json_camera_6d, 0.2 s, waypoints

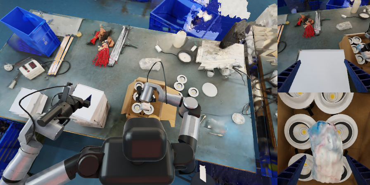R 54 72 1166, 0 19 98, 100 7 -1, 91. L -325 4 816, 20 -51 84, 96 29 -5, 103. Camera 1213, 2 -39 -92
{"right": {"position": [0.054, 0.072, 1.166], "rotation": [0.068, -0.979, 0.190, 0.998, 0.067, -0.012], "gripper": 0.091}, "left": {"position": [-0.325, 0.004, 0.816], "rotation": [0.216, -0.810, -0.545, 0.956, 0.288, -0.050], "gripper": 0.103}}

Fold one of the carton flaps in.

{"right": {"position": [0.054, 0.071, 1.164], "rotation": [0.072, -0.979, 0.189, 0.997, 0.071, -0.013], "gripper": 0.092}, "left": {"position": [-0.325, 0.004, 0.816], "rotation": [0.216, -0.810, -0.545, 0.956, 0.288, -0.050], "gripper": 0.103}}
